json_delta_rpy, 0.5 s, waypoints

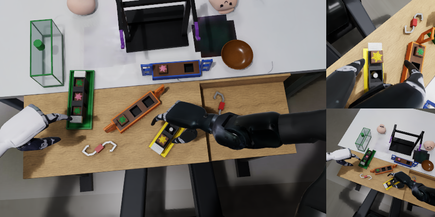R 359 5 133, -28 45 -85, 65 74 18, 67, tips -3 83 171, -6 166 185, -15 93 120, -33 96 122, -55 97 120. L 372 265 228, -7 -59 -81, 72 -59 37, 52, tips -1 102 160, -1 177 166, 8 104 106, 27 105 107, 46 109 109. Camera 223 20 1014, 23 -2 -97, -7 -100 0

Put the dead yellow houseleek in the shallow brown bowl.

{"right": {"position": {"x": -10.5, "y": 6.9, "z": -51.7}, "rotation": {"roll": -0.7, "pitch": 0.3, "yaw": 1.0}, "grip": 0.84, "thumb": {"thumb_x": 0.0, "thumb_y": 0.3, "thumb_z": -0.1}, "index": {"index_x": 0.0, "index_y": -0.5, "index_z": 0.1}, "middle": {"middle_x": 0.0, "middle_y": 0.0, "middle_z": -0.1}}, "left": {"position": {"x": 0.1, "y": 0.1, "z": 0.1}, "grip": 0.63, "thumb": {"thumb_x": 0.1, "thumb_y": 0.5, "thumb_z": -0.1}, "index": {"index_x": 0.1, "index_y": -0.8, "index_z": 0.2}}}
